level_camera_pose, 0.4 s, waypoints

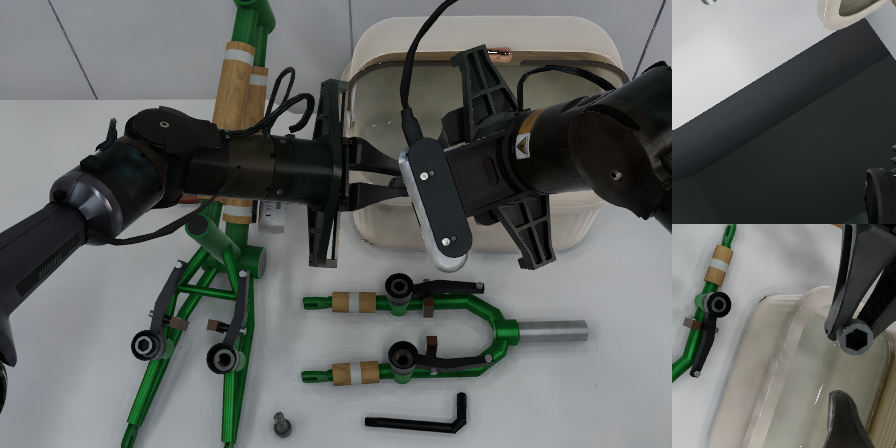R 72 498 370, -35 79 50, -30 -60 74, 36. L 28 564 405, 89 43 15, 9 -49 86, 11. Camera 852, -5 84 54, 100 5 0
R518625342465579550470440574036 L507641351589543515509451586011

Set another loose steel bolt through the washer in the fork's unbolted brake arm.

R510636348465579550470440574036 L507641351589543515509451586000
